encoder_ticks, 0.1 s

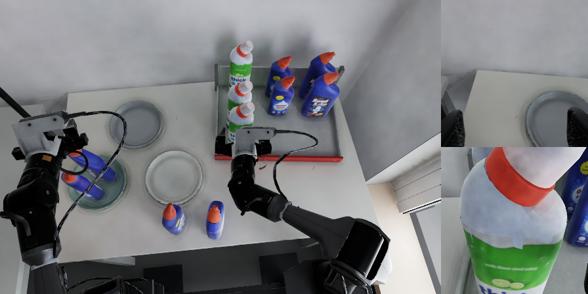R joints 50 99 -63 -78 49 107, 380 -74 199, 88 -7 -47, -8 -100 -1, 93. L joints 15 63 -65 -19 31 16, 355 353 346, 87 14 -47, 16 -99 0, 65. Camera 18 12 974, 39 -3 -92, -8 -100 0
2617,3176,1326,1158,2603,3266,93,2223,2770,1308,1832,2406,2227,65

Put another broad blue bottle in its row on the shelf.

2655,3097,1363,1259,2600,3129,93,2223,2770,1308,1832,2406,2227,66
